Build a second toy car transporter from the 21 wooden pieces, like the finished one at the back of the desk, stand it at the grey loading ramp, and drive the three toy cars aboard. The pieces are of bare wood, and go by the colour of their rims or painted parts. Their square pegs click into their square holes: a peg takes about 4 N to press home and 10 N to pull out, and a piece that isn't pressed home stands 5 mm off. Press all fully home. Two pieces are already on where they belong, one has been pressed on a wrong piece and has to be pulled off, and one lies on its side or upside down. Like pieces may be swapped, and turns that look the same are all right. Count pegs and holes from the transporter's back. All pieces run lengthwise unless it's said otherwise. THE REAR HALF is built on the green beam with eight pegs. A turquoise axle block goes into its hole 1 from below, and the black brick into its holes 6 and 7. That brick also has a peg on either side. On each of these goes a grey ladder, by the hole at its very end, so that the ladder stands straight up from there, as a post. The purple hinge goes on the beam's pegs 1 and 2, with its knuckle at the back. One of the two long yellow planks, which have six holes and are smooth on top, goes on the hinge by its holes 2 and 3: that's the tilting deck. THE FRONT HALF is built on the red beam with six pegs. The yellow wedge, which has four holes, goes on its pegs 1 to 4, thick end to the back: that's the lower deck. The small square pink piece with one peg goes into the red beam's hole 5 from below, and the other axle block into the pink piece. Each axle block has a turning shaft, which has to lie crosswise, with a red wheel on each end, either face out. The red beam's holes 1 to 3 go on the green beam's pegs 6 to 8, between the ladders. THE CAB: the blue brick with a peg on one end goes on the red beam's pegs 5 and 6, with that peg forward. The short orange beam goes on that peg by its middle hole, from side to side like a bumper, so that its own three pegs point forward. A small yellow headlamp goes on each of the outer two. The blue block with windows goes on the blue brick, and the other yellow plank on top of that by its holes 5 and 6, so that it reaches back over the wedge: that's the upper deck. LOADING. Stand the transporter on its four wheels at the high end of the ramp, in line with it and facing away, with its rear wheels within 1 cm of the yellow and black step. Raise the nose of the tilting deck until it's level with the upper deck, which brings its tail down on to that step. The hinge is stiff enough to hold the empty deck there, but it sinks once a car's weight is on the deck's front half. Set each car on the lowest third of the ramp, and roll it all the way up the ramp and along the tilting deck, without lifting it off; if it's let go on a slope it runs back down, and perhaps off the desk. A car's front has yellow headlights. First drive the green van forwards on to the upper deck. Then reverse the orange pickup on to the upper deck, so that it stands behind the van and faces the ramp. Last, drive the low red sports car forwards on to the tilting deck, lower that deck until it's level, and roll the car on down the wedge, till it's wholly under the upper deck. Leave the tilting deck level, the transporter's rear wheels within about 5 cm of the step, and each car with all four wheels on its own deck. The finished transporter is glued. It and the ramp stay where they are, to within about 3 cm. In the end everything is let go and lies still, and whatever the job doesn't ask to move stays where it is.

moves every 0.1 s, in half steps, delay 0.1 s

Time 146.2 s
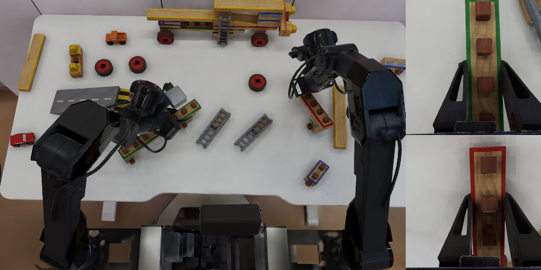C571 R570735362495599516594500533031 L482730340551577540561501420031

L491530484490498510490
L489528483489500514490
L487526485487498511490
L487526485486498507490
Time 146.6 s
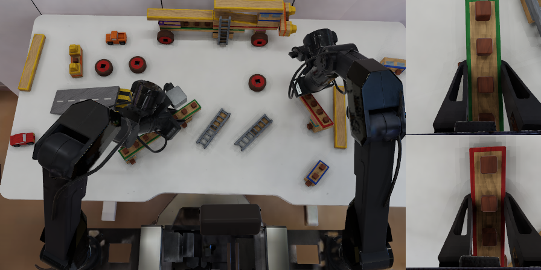C571 R570735362495599516594500533031 L482731340550577539561501421031

L489526485490498500490
L491528484496500496490
L491528484498500500490
L491526484500498508490
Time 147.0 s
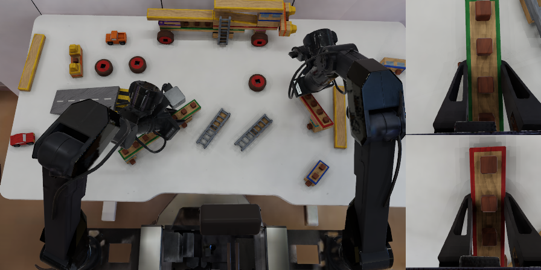C571 R570735362495599516594500533031 L482731340552575540560500420031

L491526484494498510490
L489526485487498511490
L490518490488498509490
L494508494492498506490
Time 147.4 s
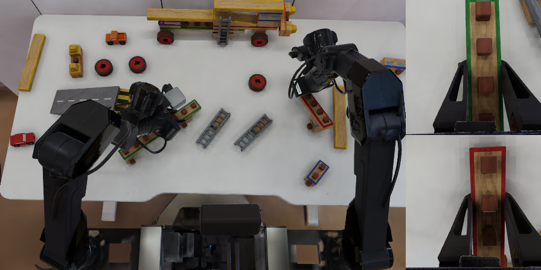C571 R570735362495599516594500533031 L482731340552576540561501420031

L494504496496498504490
L496500498498500504490
L496502498
L496502498
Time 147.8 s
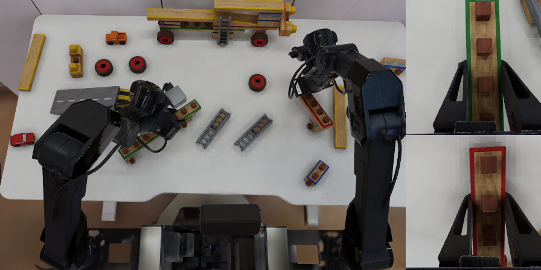C571 R570735362495599516594500533031 L482731340551577539561500421031

L498502498
L498502496
L498502496
L496502498
L496502498
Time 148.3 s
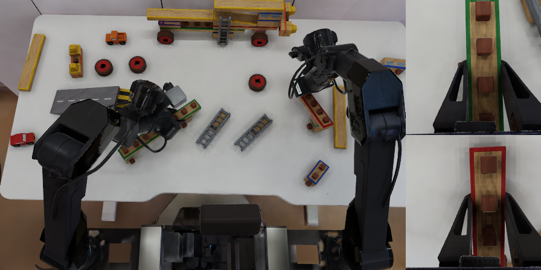C571 R570735362495599516594500533031 L482731340551577539561500421031

L498502498
hold
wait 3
L498492498
L498482498
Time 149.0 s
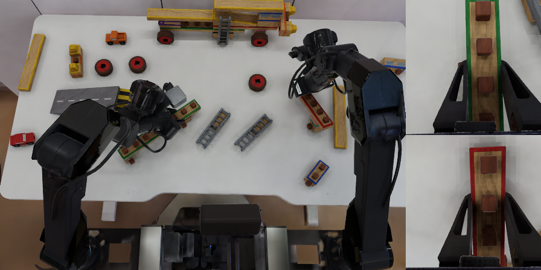C571 R570735362495599516594500533031 L481731340550577539561500421031

L502472500
L506466506
L508470508506500494490
L511474513508500492490
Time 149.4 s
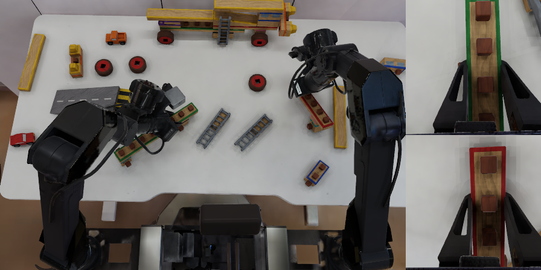C571 R570735362495599516594500533031 L480730338547581536561499421031

L509480512508502494490
L510484510506502494490
L510484510504500494490
L510484508506500494490
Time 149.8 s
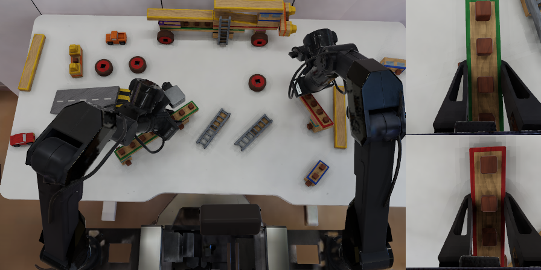C571 R570735362495599516594500533031 L480729339548580537561500421031

L508486508504500496490
L506490504
L502496500
hold
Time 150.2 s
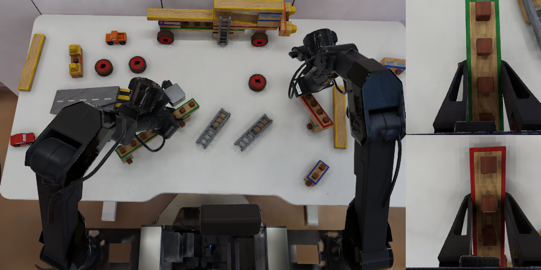C571 R570735362495599516594500533031 L481727340549578538561500421031

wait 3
L511482484500508500490
L519464469500516500490
L530462451502526500490
L535472441502532500490
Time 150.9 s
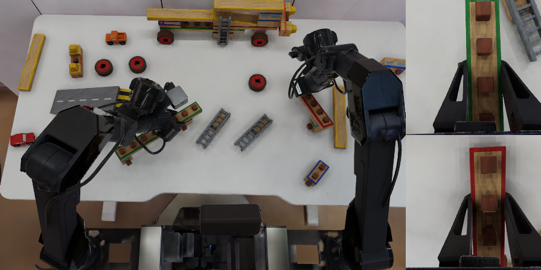C571 R570735362495599516594500533031 L483723335552578534556500417031

L526488449500524500490
L524496447498524502490
L529498439500528502490
L526498449500522500490
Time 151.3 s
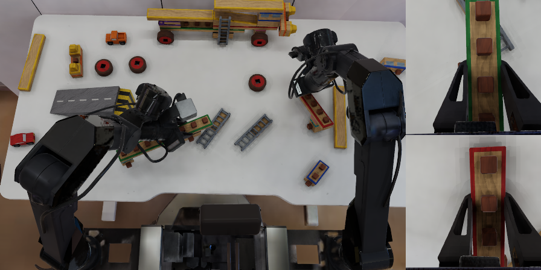C571 R570735362495599516594500533031 L489720326557578525539501408031

L526504447498524500490
L529508439500530502490
L524508447500524502490
L524512445498524500490
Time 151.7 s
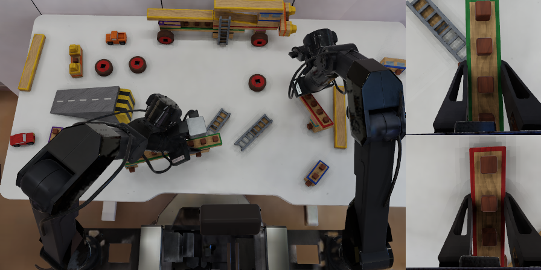C571 R570735362495599516594500533031 L495720315561578515522501403031

L526516445498526500490
L524518447498524500490
L520526459500518500490
L513532469500514502490
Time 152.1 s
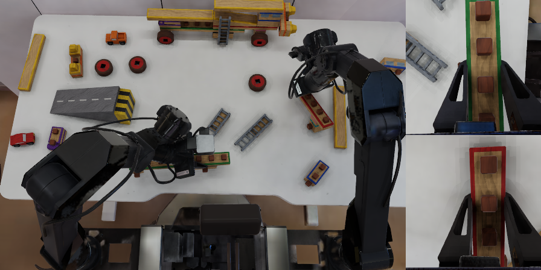C571 R570735362495599516594500533031 L500722306563577505507501400031

L509532472498512502490
L507528478498508502490
L505522484498506502490
L500520490
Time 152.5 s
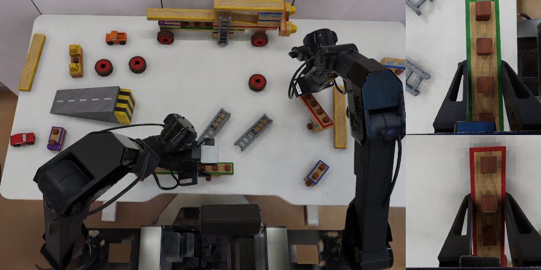C571 R570735362495599516594500533031 L502726301563577500500500400031

L498520496
L496522498
L496524498
L496522498
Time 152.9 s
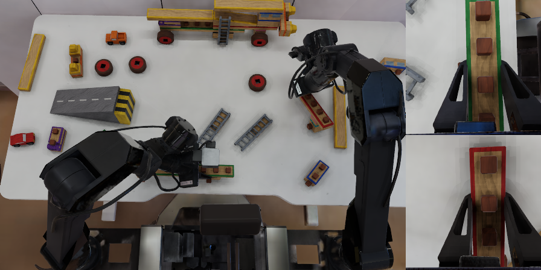C571 R570735362495599516594500533031 L503729301564577500499500400031

L496518498
L496512498
L498506498
L498506498
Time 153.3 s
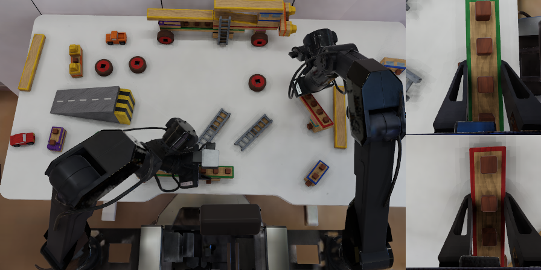C571 R570735362495599516594500533031 L503731301563577500499500400031

L498506498
L498504500
L498504498
L498504500
L498504500
L498504500
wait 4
R496482496500498500490 L498502498500500500517
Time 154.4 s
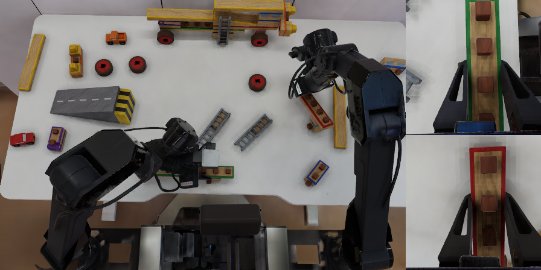C571 R570735362495599516594500533031 L503731301564577499499500400031

R494466494502496500490 L498502498500500500517
R486458489502492502490 L498472500500500500516
R476454489506488502490 L500434504
R482470491504492502490 L508436508506498496500
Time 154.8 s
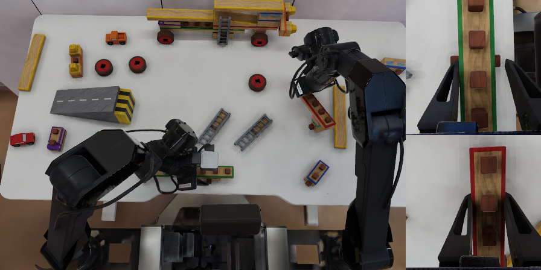C571 R569730360494599516593500536031 L501731299561579497498497400047

R479484487502490502490 L499432512506494496500
R477492481502488504490 L484432507500492500500
R469490477502484504490 L481414511502490500500
R479488485502490502490 L493434516504492496500
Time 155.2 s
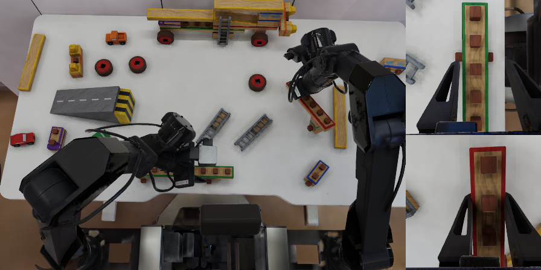C571 R565728357492598516591501542031 L499719299560580499501497400048

R479488487504490502490 L485440513504490498505
R475490483504488504490 L471438511500486504505
R469490477504484504490 L465420514502484502500
R479490485504490502490 L483438515504490498500
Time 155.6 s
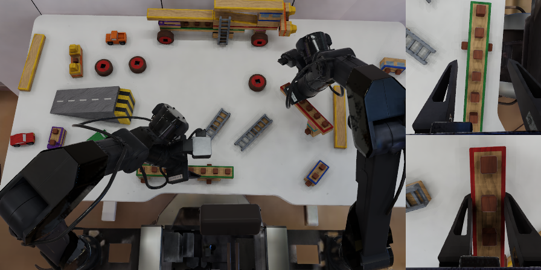C571 R561727354488598517587502549031 L494709301557582502509496400052

R481490485502490502490 L477446513502488500500
R477490483502488504490 L465442512498484504500
R471490479504486504490 L455426518500480504500
R479492485504490504490 L475444517504486498500
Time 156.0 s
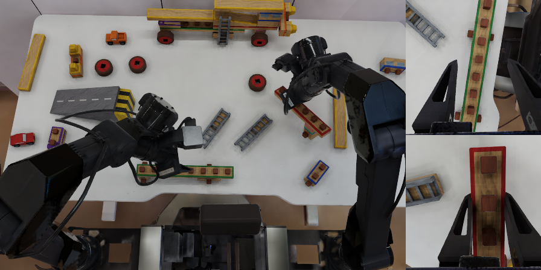C571 R557726351486598517583503556031 L488700302553584505518495402052

R479492485502490504490 L471450515504486500500
R477492483502488504490 L457448512500482506500
R471490479504486504490 L449434518500476506500
R479492487504490502490 L469450515502484500500
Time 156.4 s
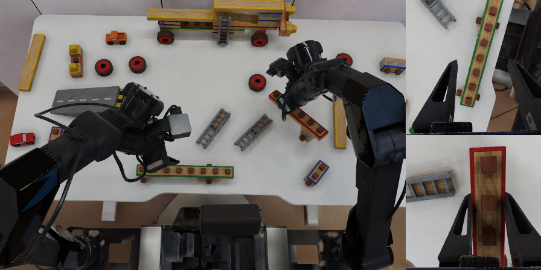C571 R553725348482597517579504562031 L481691305548587510529495404052

R479492485504490502490 L465456514502484500500
R475492483504486504490 L451454514498480506500
R471490477502484504490 L443444519498476506500
R469488477504484504490 L441446519500474506500
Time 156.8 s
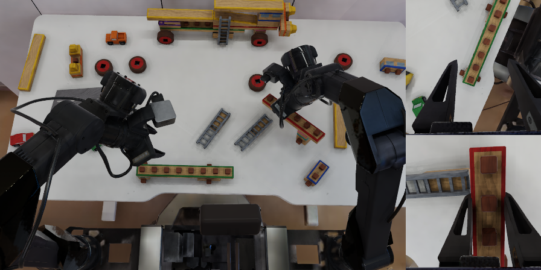C571 R548724344479596517573504568031 L472684307543589513540493409052

R467490475504484504490 L435452519498472508500
R469490477504484504490 L441460517498474506500
R469490477504484504490 L439466519498472506500
R467490475504484506490 L433474519496472508500
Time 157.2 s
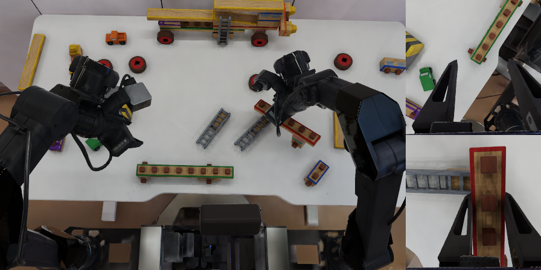C571 R543723340475596516566505575031 L460676309535592516555493417052

R471490477504486504490 L443480517496476506500
R469490477504484504490 L441488519496474506500
R465490474504482506490 L431492519496472508500
R469490477504484504490 L441494517496476508500
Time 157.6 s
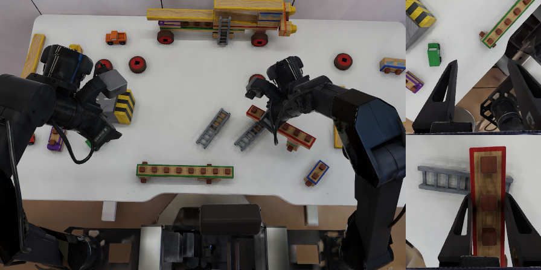C571 R537722335471594515557505582031 L448674312527595517569493428052

R471490477504484504490 L441502517496476506500
R467490475504482506490 L435510519494472508500
R469492477504484506490 L437512515494474508500
R469492477504484504490 L441518513494476506500
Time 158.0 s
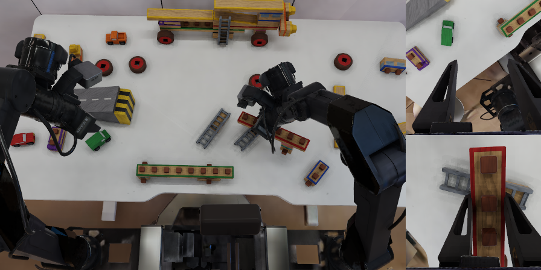C571 R532721331466593513548505588031 L436676315519597516580494441052

R467490475504484504490 L437524515494474506500
R467490475504484506490 L437528515494474506500
R467488475504482506490 L441536515494476506500
R469490475504482504490 L439540513494476506500
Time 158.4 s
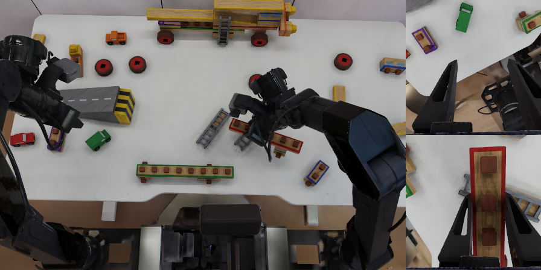C571 R526720326462592511538505592031 L425681318512598513589495454052

R465490472504482506490 L437544513492476508500
R477492483504490504490 L462528508496484504500
R477492483504490504490 L466532508496486502500
R473490479504486506490 L458540510496482504500
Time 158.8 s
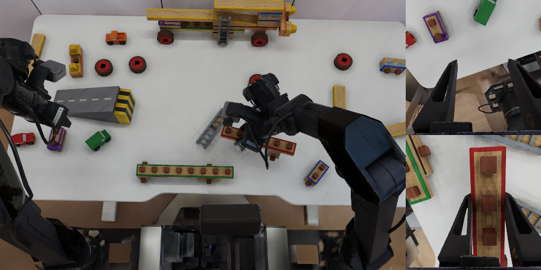C571 R521719322459591509529504595031 L416688320507599509594496466052

R465490472504480506490 L445552512494478506500
R477492481502488504490 L466536506496486504500
R475492481502488504490 L470536507496486502500
R471492477504484506490 L463546510498484504500
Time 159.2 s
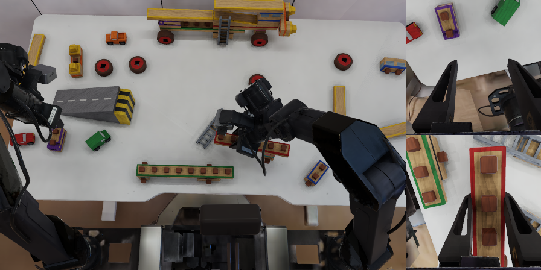C571 R516719318456590506520504598031 L408696321504600505597498476052

R463490470506480506490 L454560510496482504500
R477492481504488504490 L472540503496490502500
R479494481502490504490 L476538503498490502500
R477494479502488506490 L476540507500490502500
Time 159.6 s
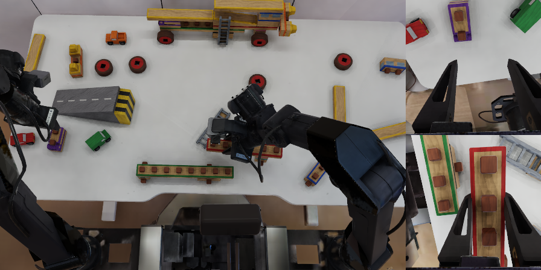C571 R511718314453588503511502599031 L402706322501600502599499484052

R475496475502486506490 L476544505498490502500
R479496479504490504490 L480538503496492502500
R487496487502494502490 L488522503
R491498488 L492518506
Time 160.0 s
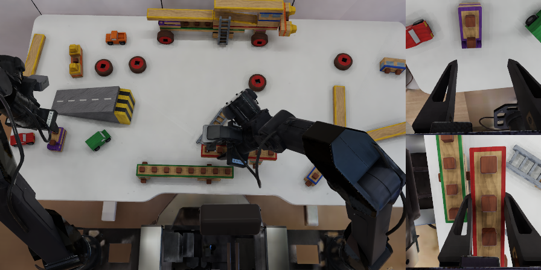C571 R507718310451587501504501600031 L398713323500600500599500489052

R494502490 L492518504502496500500
R495504488502496502490 L492518502
R497504488 L494514502
R496504490 L496512504
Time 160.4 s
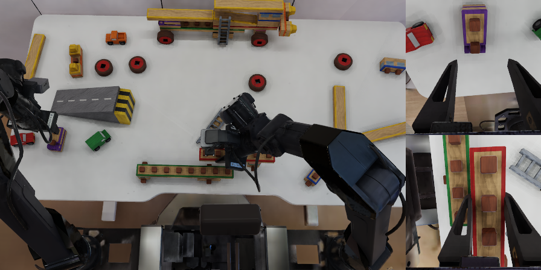C571 R506719309451587500502501600031 L397717323500600499600499490052

R496502490 L496512504
R496502490 L496514504502496502500
R496500492 L496510504
R496498496 L498502502
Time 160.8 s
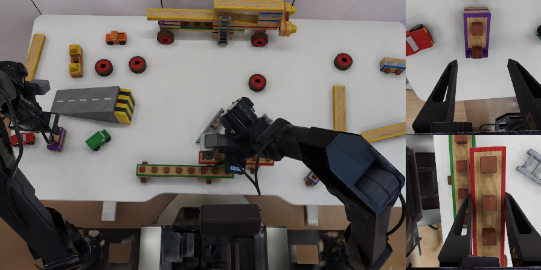C571 R506720307450587500502501600031 L396720323500600499600500492052

R498496498
R498496500 L498496504
R498496500 L498496504
R498496500 L498496504
L498496502
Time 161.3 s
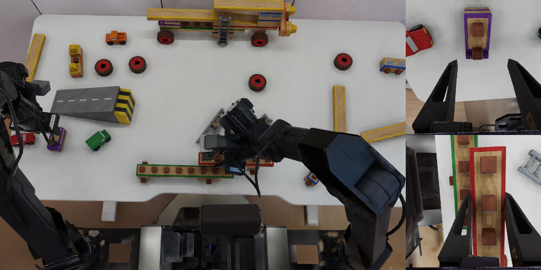C571 R506720306450587500501501600031 L396721323500600499600500492052

hold
hold
hold
hold
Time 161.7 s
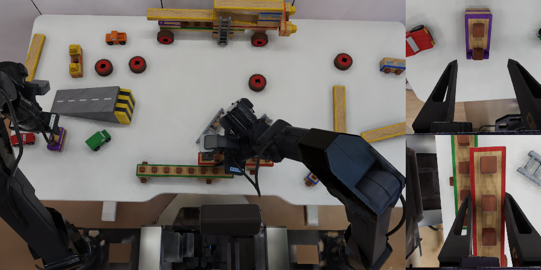C571 R506720306450587500501501600031 L396720324500600500600500492052

hold
R501504486 L498526502
R499508472 L498550504498502500500
R500510466 L500564500
R499508474 L500562496
R501506482 L500550496498504498500
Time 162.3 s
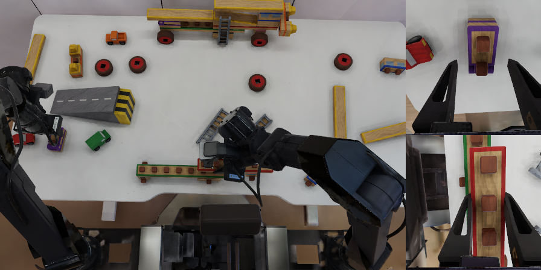C571 R505721302450587500502501600031 L396728325499600500600501492052

R501504488 L500534496
R500506494 L502528496
R500506498 L502524498
R502506498 L502520498
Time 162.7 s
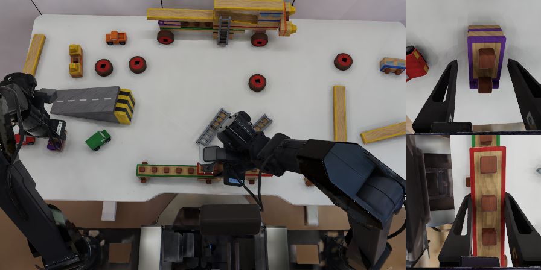C571 R505722300450586500501501600031 L395734324499600500600501491052

R502510498 L502518498
R502510498 L502516498
R502514500 L502512498
R502516500 L502506498
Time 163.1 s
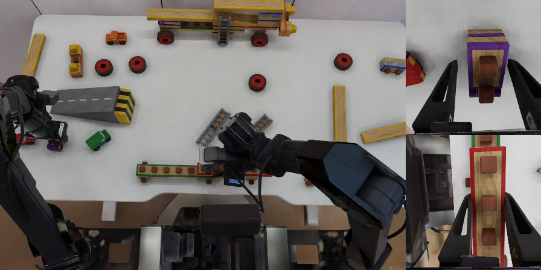C571 R505722300449586501501500600031 L395737324499600500600501491052

R502518498 L502504500
R502516498
R502512498 L502504500498500500460
R502510498 L502504500498500500460
